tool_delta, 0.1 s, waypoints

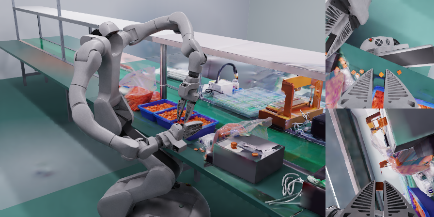R 184 676 1605, 83 -12 54, -7 95 32, 21. L 105 690 1725, -21 98 -4, -83 -16 54, 32. Camera 869, 0 34 94, 100 0 0

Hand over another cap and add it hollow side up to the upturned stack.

R555470523472495462498 L472511556508482541501
